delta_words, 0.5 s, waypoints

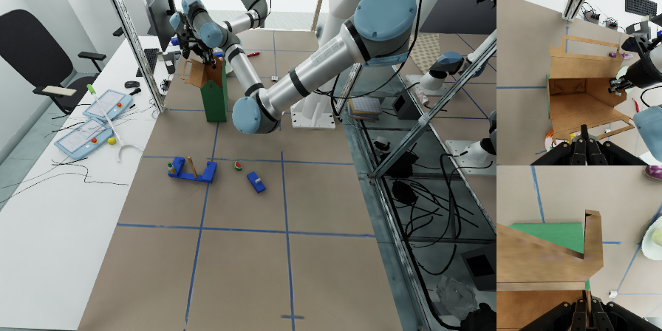R -206 760 1262, 52 85 4, -1 -4 100, 4. L -178 610 1066, 9 92 37, -2 -37 93, 0. Camera 996, 1 83 57, 100 -1 0

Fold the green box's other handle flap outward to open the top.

R right 0 close 4 L right 10 down 39 cw 1
